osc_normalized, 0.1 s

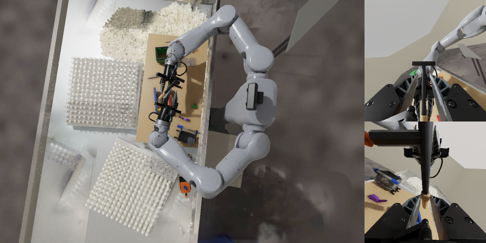R 457 -34 245, 16 99 1, 85 -14 50, 18. L 402 -25 338, -18 -98 0, -85 16 -50, 26. Camera 334 175 1167, 1 -7 -100, -99 -10 0

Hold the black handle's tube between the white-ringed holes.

[0.000, 0.000, 0.000, 0.000, 0.000, 0.000, 1.00, -0.002, -0.010, 0.000, 0.005, -0.001, -0.003, 0.34]
